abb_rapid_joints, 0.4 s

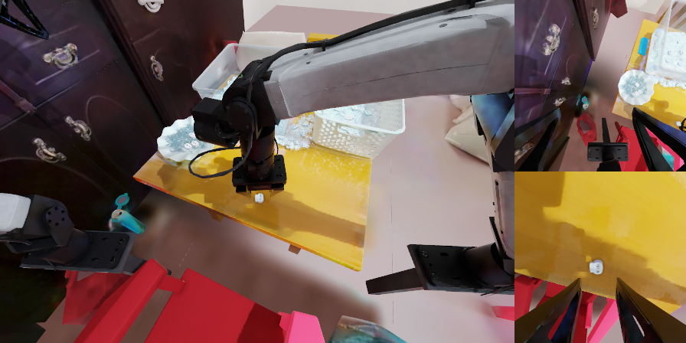R joints 72 131 109 -69 -1 67, 134 17 43, -2 -1 -100, 9 -100 1, 47. L joints 12 77 99 -83 5 11, 280 445 318, 50 2 -87, 0 -100 -2, 98. Camera -83 0 424, 59 6 -81, 5 -100 -3
T_ROB_R: MoveAbsJ [71.8,131.2,108.7,-68.8,-1.1,66.8], vmax, fine, tool0;
T_ROB_R: g_MoveTo 47.1;
T_ROB_L: MoveAbsJ [12.3,77.1,99.1,-82.7,5.1,10.8], vmax, fine, tool0;
T_ROB_L: g_MoveTo 98.2;

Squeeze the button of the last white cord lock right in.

T_ROB_R: MoveAbsJ [71.4,131.7,106.1,-65.1,-0.8,67.5], vmax, fine, tool0;
T_ROB_R: g_MoveTo 48.4;
